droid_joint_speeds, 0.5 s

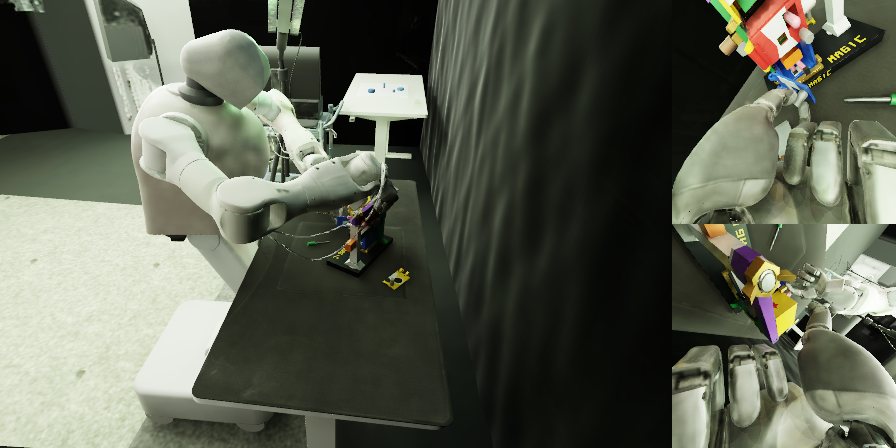R joints 86 -39 9 83 -72 35 -12, 489 -32 232, -35 46 -82, -94 -19 29, 94, tips -67 -41 197, -71 -153 196, -28 -79 96, -7 -84 89, 10 -90 78. L joints 52 -58 11 108 45 -44 -9, 400 124 71, 60 -75 -28, -40 2 -92, 11, tips -39 84 190, -39 102 190, -25 77 97, -6 79 93, 13 85 83. Camera 473 -1095 816, -6 84 -53, 100 7 0

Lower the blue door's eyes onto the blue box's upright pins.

[0.00, 0.00, 0.00, 0.00, 0.00, 0.00, 0.00, 0.00, 0.000, 0.000, 0.000, 0.000, 0.000, 0.000, 0.000, 0.000, 0.000, 0.000, 0.000, 0.000, 0.000, 0.000, 0.000, 0.11, 0.04, -0.11, -0.03, 0.08, 0.01, 0.05, 1.00, 0.000, 0.000, 0.000, 0.000, 0.000, 0.000, 0.000, 0.000, 0.000, 0.000, 0.000, 0.000, 0.000, 0.000, 0.000]
